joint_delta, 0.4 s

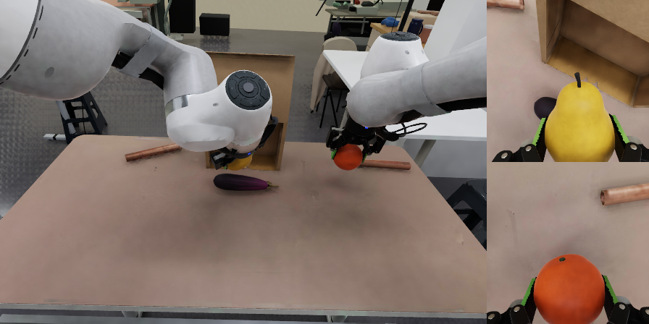R joints -27 -1 42 -128 -5 137 29, 548 -278 105, 17 -3 -98, -17 -99 0, 76. L joints -37 5 -4 -125 49 147 -107, 512 37 114, 57 6 -82, 44 -86 25, 75. Camera -64 33 559, 78 -2 -62, 1 -100 4

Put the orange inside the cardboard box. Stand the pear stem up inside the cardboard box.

R502511502510490498511460 L466548513521763437364460
